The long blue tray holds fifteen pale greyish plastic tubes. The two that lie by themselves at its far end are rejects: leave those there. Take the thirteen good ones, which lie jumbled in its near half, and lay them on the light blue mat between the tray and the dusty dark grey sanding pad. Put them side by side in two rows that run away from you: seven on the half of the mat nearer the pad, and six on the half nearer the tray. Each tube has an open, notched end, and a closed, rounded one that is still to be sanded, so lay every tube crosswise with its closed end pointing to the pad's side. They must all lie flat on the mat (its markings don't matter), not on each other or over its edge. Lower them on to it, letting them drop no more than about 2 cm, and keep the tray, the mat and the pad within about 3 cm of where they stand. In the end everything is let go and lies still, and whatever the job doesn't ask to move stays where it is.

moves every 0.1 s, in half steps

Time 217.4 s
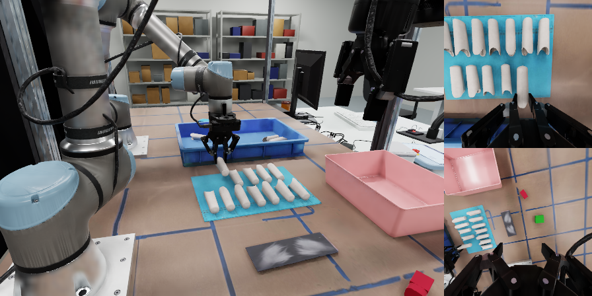C522 R551529347493600500501500400087 L500598454501600498403500477028

L500502492
L500500494
L500498496
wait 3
L500510498
L500522498
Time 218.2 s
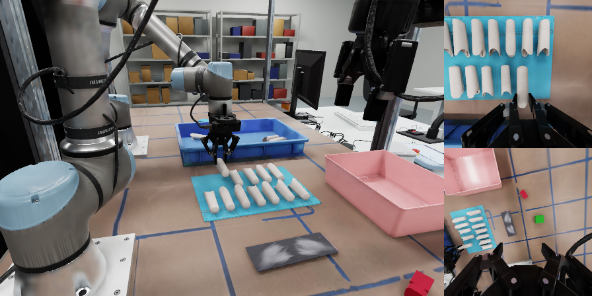C522 R551529347493600500501500400087 L500598453500600498403500476028

L500534500
L498544500498502500490
L498548500
L498550502
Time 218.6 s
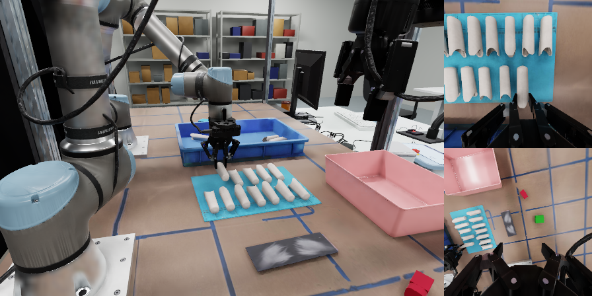C522 R551529347493600500501500400087 L501603453501600497403500476028

L500548502498504500490
L498536502500502500514
L498524502500502500506
L498514502500502500506
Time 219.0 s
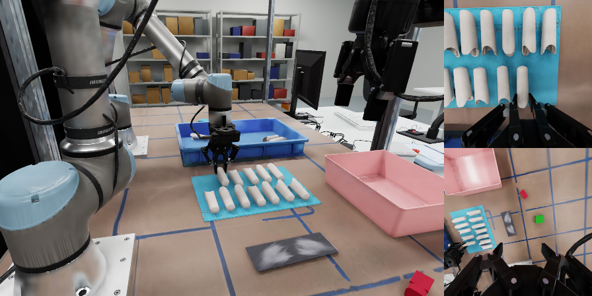C522 R551529347493600500501500400087 L501607453501600497403500477029

L498508502500500500506
L498506502
L498504502
L498502502
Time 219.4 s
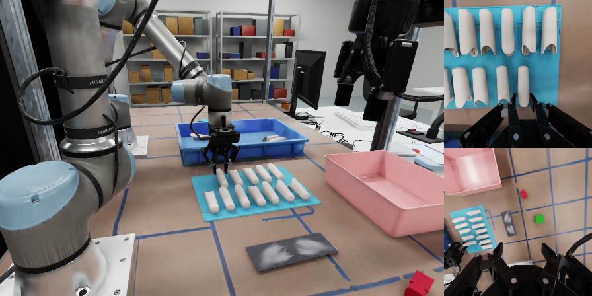C522 R551529347493600500501500400087 L501607453501600497403500477034

hold
hold
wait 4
L500464502
L500424502
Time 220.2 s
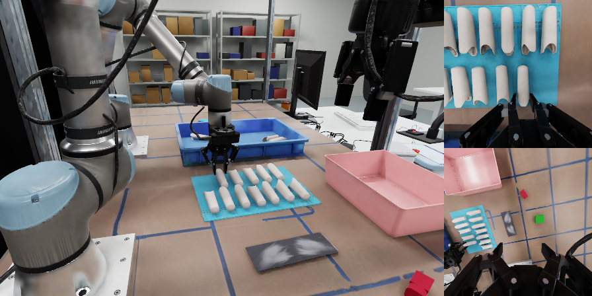C522 R551529347493600500501500400087 L500607453501600497403500477034

L496390526500516500500
L493366548500532500500
L489360576500548500507
L484358596500558500507
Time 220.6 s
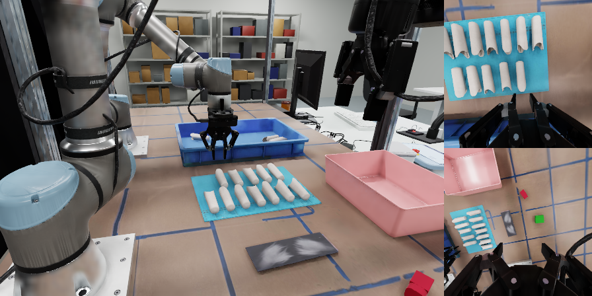C522 R551529347493600500501500400087 L499593458500600497401499487034

L487390580500548498507
L491424556500534498507
L493454532500520498500
L498476516500510498500
